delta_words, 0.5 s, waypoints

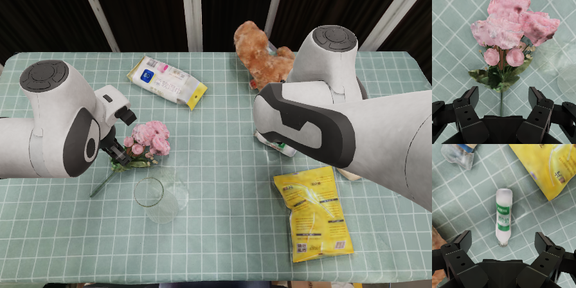R 192 683 320, 0 100 -1, -50 -1 -87, 85. L -247 685 250, 0 100 0, 74 0 -68, 69. Camera 814, 1 93 37, 100 -2 0

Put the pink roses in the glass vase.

R right 0 L left 1 down 59 tipaway 0 open 1
